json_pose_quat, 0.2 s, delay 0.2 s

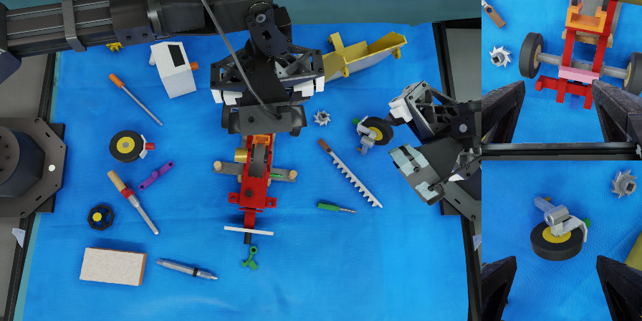R 31 -255 128, 18 20 -96, 72 64 27, 62. L 67 -33 170, -18 -18 -97, -5 98 -18, 52. Camera -136 20 657, 23 -1 -97, 1 -100 1
{"right": {"position": [0.031, -0.255, 0.128], "rotation": [0.042, 0.401, 0.906, 0.130], "gripper": 0.062}, "left": {"position": [0.067, -0.033, 0.170], "rotation": [0.091, 0.018, -0.992, 0.091], "gripper": 0.052}}

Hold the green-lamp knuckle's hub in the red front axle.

{"right": {"position": [0.038, -0.259, 0.120], "rotation": [0.050, 0.394, 0.918, 0.027], "gripper": 0.063}, "left": {"position": [0.016, -0.039, 0.204], "rotation": [0.085, 0.087, -0.978, 0.172], "gripper": 0.046}}
